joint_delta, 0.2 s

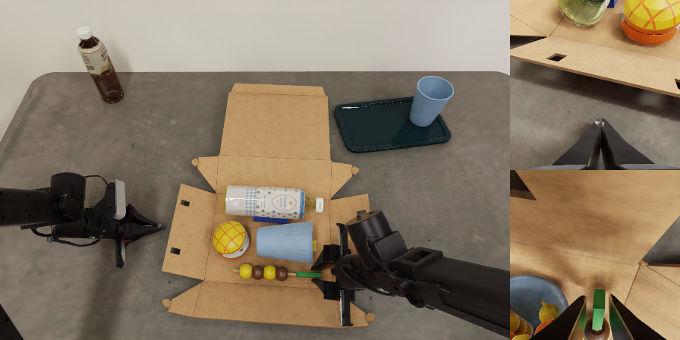R joints 28 85 32 -8 -19 122, 242 -107 21, 22 50 -84, -97 5 -23, 17. L joints 10 112 53 -22 55 81, 340 215 20, 20 -80 -57, -97 -25 0, 0. Camera 1 -4 718, 57 2 -82, 1 -100 -1

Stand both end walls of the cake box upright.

R500500500500500500501
